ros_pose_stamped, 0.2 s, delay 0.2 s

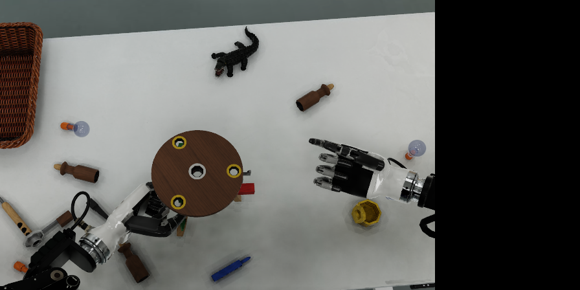R 393 -183 182, 54 55 64, 54 36 -76, 29, tips -66 117 167, -74 170 184, -68 118 134, -87 121 123, -107 124 112. L 324 48 109, 1 -100 9, 94 -2 -35, 13, tips 29 117 189, 31 169 199, 38 127 148, 59 132 142, 80 136 135. Camera 102 10 931, 37 -3 -93, -9 -100 0
right_pose: {position: {x: 0.3926, y: -0.1833, z: 0.1823}, orientation: {x: -0.404, y: 0.132, z: -0.397, w: 0.813}}
right_gripper: {position: 0.0294}
right_thumb: {thumb_x: -0.0659, thumb_y: 0.1174, thumb_z: 0.1672}
right_index: {index_x: -0.0741, index_y: 0.1704, index_z: 0.1844}
right_middle: {middle_x: -0.0678, middle_y: 0.1176, middle_z: 0.1345}
right_ring: {ring_x: -0.0874, ring_y: 0.1205, ring_z: 0.1231}
right_little: {little_x: -0.1070, little_y: 0.1237, little_z: 0.1123}
left_pose: {position: {x: 0.3245, y: 0.0475, z: 0.1086}, orientation: {x: 0.378, y: 0.557, z: -0.606, w: 0.425}}
left_gripper: {position: 0.0127}
left_thumb: {thumb_x: 0.0292, thumb_y: 0.1175, thumb_z: 0.1888}
left_index: {index_x: 0.0314, index_y: 0.1688, index_z: 0.1987}
left_middle: {middle_x: 0.0377, middle_y: 0.1270, middle_z: 0.1483}
left_ring: {ring_x: 0.0591, ring_y: 0.1317, ring_z: 0.1416}
left_little: {little_x: 0.0805, little_y: 0.1355, little_z: 0.1353}

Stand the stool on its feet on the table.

right_pose: {position: {x: 0.3917, y: -0.1830, z: 0.1809}, orientation: {x: -0.406, y: 0.132, z: -0.396, w: 0.813}}
right_gripper: {position: 0.0350}
right_thumb: {thumb_x: -0.0659, thumb_y: 0.1176, thumb_z: 0.1671}
right_index: {index_x: -0.0741, index_y: 0.1701, index_z: 0.1844}
left_pose: {position: {x: 0.3261, y: 0.0455, z: 0.1039}, orientation: {x: 0.383, y: 0.551, z: -0.606, w: 0.428}}
left_gripper: {position: 0.0000}
left_thumb: {thumb_x: 0.0292, thumb_y: 0.1172, thumb_z: 0.1888}
left_index: {index_x: 0.0314, index_y: 0.1692, index_z: 0.1988}
left_middle: {middle_x: 0.0376, middle_y: 0.1269, middle_z: 0.1482}
